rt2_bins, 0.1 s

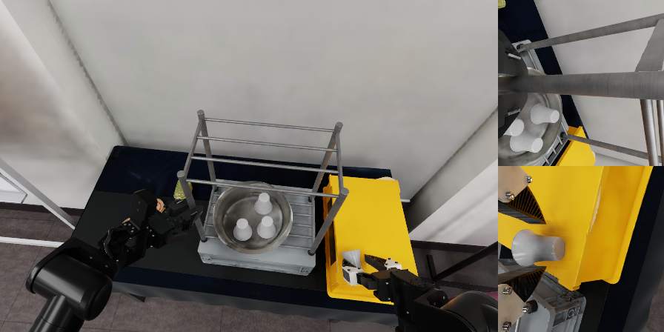R 460 -301 147, 54 13 -83, -26 97 -1, 66. L 493 192 349, 74 -47 -47, -53 -85 0, 18. Camera 152 3 1051, 57 7 -82, 12 -99 0

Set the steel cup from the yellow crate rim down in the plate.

0 127 128 129 132 113 128 50 128 128 128 128 128 128 255
